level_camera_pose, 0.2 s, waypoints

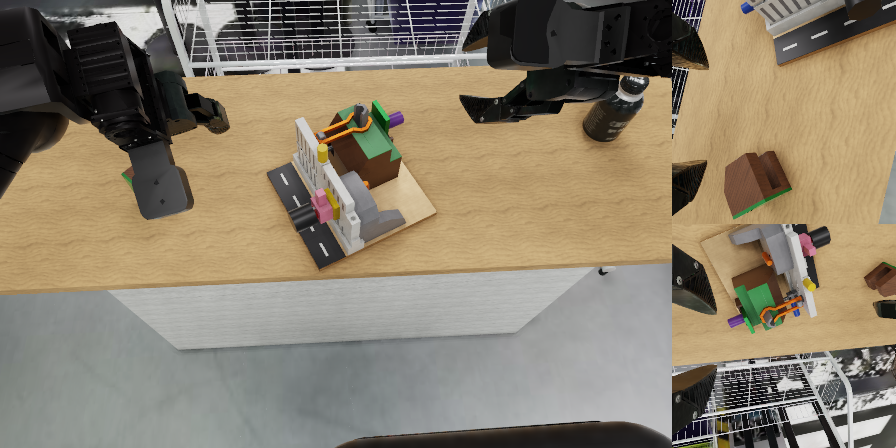R 148 431 409, -42 72 54, 3 -59 81, 50. L -204 575 426, 0 91 41, -96 11 -25, 77. Camera 827, 0 89 45, 100 0 0
R537608352458572554503441581050 L449644357500591541404511475077

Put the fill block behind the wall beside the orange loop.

R537608352458572554503441581051 L438649354488594531415507447084
